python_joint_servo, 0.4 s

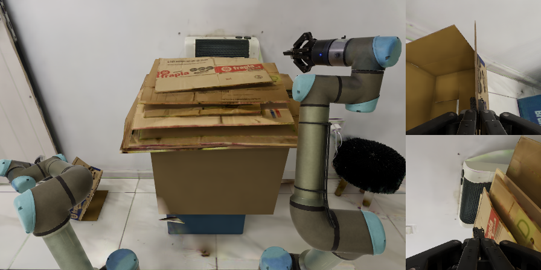R joints -96 -75 -47 -77 128 -101, 328 -307 947, 80 54 -26, -21 -14 -97, 1. L joints 137 -74 95 -113 -137 -143, 447 684 260, 54 -50 -67, -2 -81 59, 4. Camera -564 1 1213, 83 -1 -56, -1 -100 1
right.servo_j([-1.669, -1.308, -0.823, -1.339, 2.233, -1.762])
right.gripper.move(0.001)
left.servo_j([2.384, -1.290, 1.666, -1.970, -2.399, -2.501])
left.gripper.move(0.004)

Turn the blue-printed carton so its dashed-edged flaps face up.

right.gripper.move(0.000)
left.servo_j([2.347, -1.346, 1.746, -2.063, -2.359, -2.545])
left.gripper.move(0.000)
